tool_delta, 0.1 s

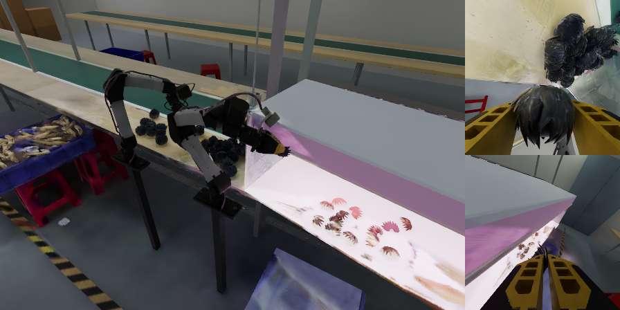R 156 457 646, 93 26 -27, -17 -35 -92, 5. L -232 679 1144, 44 83 -35, 89 -44 9, 63. Camera 825, 0 60 80, 100 0 0

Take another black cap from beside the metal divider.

R569514462484519487496 L536492472493525527489
